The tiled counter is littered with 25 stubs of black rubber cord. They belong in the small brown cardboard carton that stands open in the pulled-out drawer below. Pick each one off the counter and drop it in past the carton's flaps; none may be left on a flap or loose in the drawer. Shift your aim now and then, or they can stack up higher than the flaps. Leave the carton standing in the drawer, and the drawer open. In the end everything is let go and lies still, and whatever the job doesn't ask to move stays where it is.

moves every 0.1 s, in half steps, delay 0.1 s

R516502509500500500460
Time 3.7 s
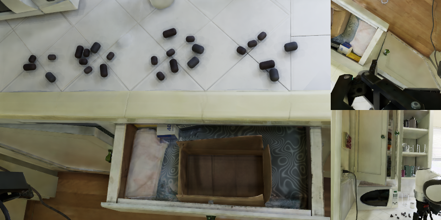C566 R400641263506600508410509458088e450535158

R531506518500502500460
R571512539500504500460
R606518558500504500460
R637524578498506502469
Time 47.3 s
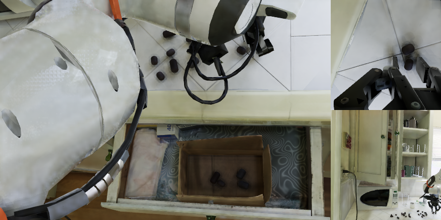C566 R496675337500600499466500594033e448558240

R503494505
R501496504
hold
hold
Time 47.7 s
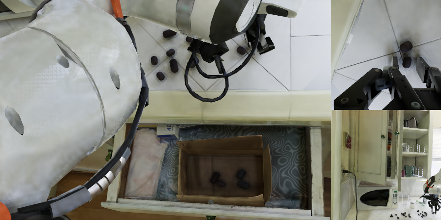C566 R497675338500600500466500594033e448559241

R497500497
R497500497
R499500496
R499498496
R499498496
R499498496
R499498496
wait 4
R500498500500500500467
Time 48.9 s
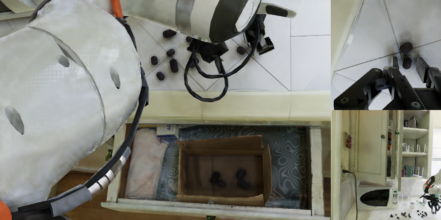C566 R497675338500600500466500594033e448559241

R500498500500500500467
R500498498500500500471
R500498498500500500481
R500484498500500500488
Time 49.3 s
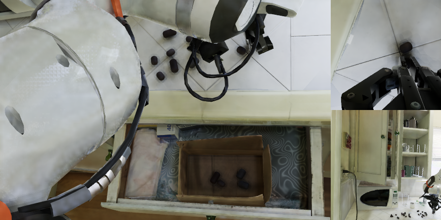C566 R497675338500600500466500594012e448559241

R500470498500500500488
R495444487500498500488
R490420476
R471420429500486498490
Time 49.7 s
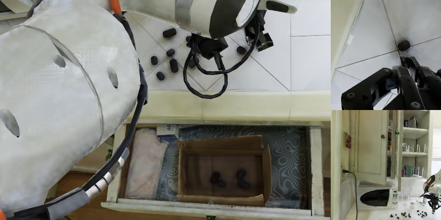C566 R496672338499600500466500594012e448557239

R451430386500474498490
R429458340500460498490
R416478314500448500490
R412500303504438501490
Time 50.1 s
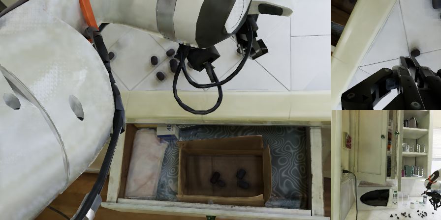C566 R492662327500600497457502590012e447548228

R409512299507432503490
R412546311507432503490
R415574327509432502490
R430614364509438502490
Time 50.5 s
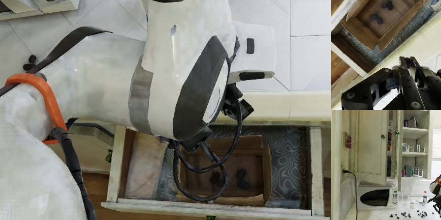C566 R482665301500600496433503574012e448537209

R444644398509442502490
R463650437506456501490
R478646468506470499490
R493620489503480495490
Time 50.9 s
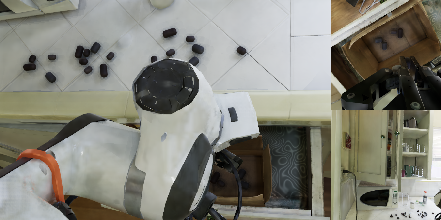C566 R473683285498600498418499557012e448536207

R504596501503486493490
R511560504503490495490
R512532509505492497490
R513512511505492497490
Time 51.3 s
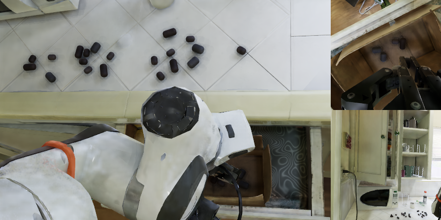C566 R472697283499600497415500553012e445541219

R510502510505494497490
R508500508505494497490
R507502505505494497490
R505502503503494497490
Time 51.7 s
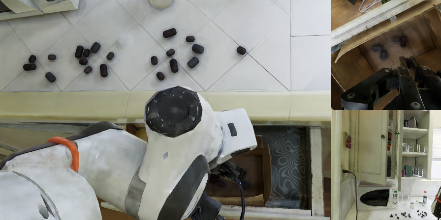C566 R473697284499600498415500552012e445542220

R503504497
R501504496
R499504494
R499502496
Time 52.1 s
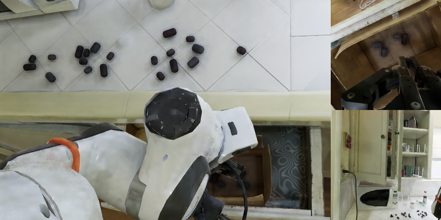C566 R473698285500600499414500551012e445542220

hold
hold
hold
hold
R500498500500500500522
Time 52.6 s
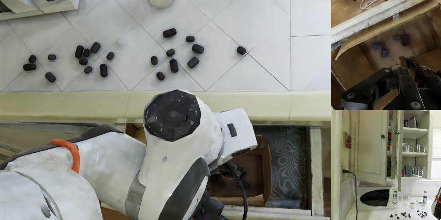C566 R473698284500600499414501550012e445542220

R500498500500500500522
R500478500500500500521
R500458500500500500511
R501408506500488500500
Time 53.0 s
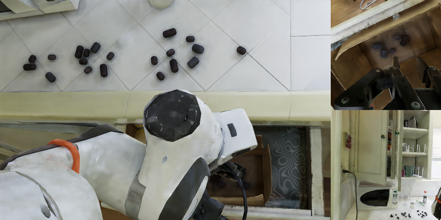C566 R474698284500600499413501550033e445542219

R499362506500478502500
R500328529499450504500
R507308550499426504500
R523334585497400505500
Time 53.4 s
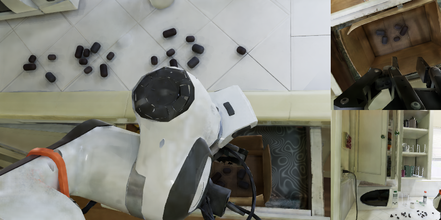C566 R475682289501600501406501535034e448537209

R524388570496422501500
R538424594493410497500
R547466616493402495500
R540488602491420496500
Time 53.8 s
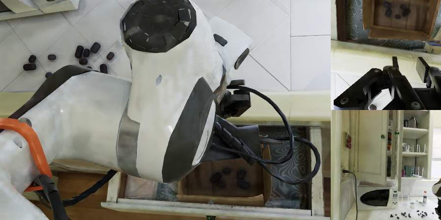C566 R478662301499600504400499490034e450535202

R552502628491414496500
R558518645491410496500
R563524668491404496500
R557548651491424496500
